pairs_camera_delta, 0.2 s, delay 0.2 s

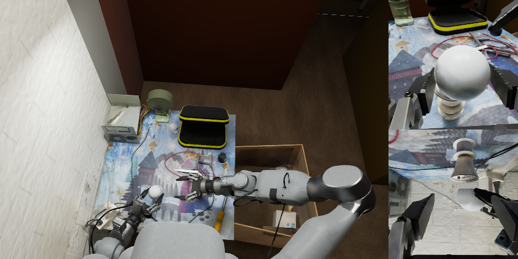R -73 237 1202, -87 14 46, -11 88 -46, 70. L -154 254 1215, 46 -52 72, 89 35 -31, 57. Camera 1295, 2 -47 -88

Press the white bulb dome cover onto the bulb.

R: position x=+0 y=+0 z=+0 rotation rx=+0.0 ry=+0.1 rz=+0.0 grip=+2 | L: position x=-2 y=-11 z=+16 rotation rx=+2.8 ry=-4.6 rz=+5.2 grip=-15
